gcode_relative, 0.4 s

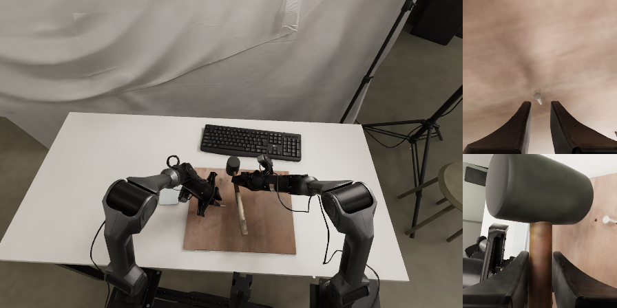R 349 7 104, 26 85 -45, 16 -50 -85, 19. L 289 77 44, 0 -47 -88, 97 -21 11, 16. Camera -104 15 946, 56 2 -83, 5 -100 1

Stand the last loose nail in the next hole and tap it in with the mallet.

T1 G91 G1 X0.0 Y0.0 Z0.0 A0.0 B0.0 C0.0 S0.0
T2 G91 G1 X-0.1 Y-5.7 Z-9.3 A1.0 B1.0 C2.5 S16.0
